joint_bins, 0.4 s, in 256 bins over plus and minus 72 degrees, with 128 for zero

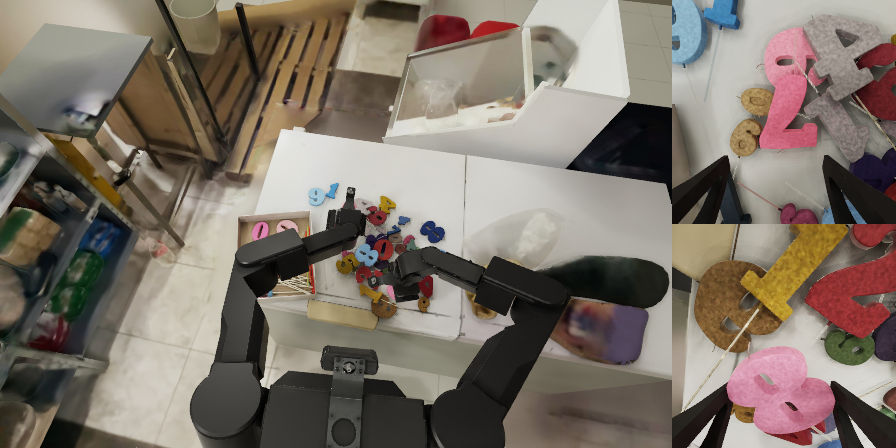R joints -72 38 96 -96 -62 41 70, 375 -151 54, -2 1 -100, 97 24 -2, 73. L joints 65 -7 -82 68 65 60 -66, 573 27 59, 37 7 -92, -2 -100 -8, 74. Camera 6 22 1140, 46 3 -89, 8 -100 1

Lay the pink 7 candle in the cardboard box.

128 128 128 128 128 128 128 169 128 128 128 128 128 128 128 188
